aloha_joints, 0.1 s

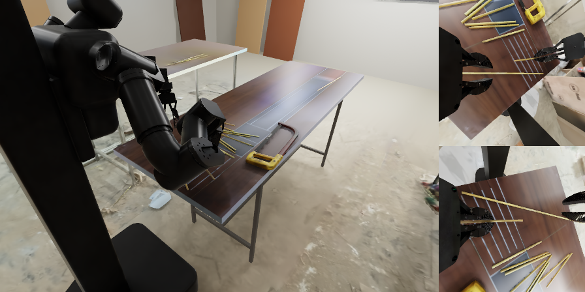R joints 28 -54 3 -144 5 57 52, 260 -224 58, 16 39 -90, 93 -38 0, 6. L joints -44 38 -64 -118 -13 35 -83, 318 16 113, -24 -37 -90, -84 54 0, 30. Camera -363 -824 714, 65 52 -56, 63 -78 0
[-0.772, 0.667, -1.113, -2.063, -0.227, 0.617, -1.444, 0.28, 0.480, -0.941, 0.055, -2.505, 0.085, 0.986, 0.910, 0.06]

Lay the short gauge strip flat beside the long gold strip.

[-0.772, 0.667, -1.113, -2.063, -0.227, 0.617, -1.444, 0.29, 0.516, -0.828, 0.121, -2.624, 0.131, 1.176, 0.795, 0.00]
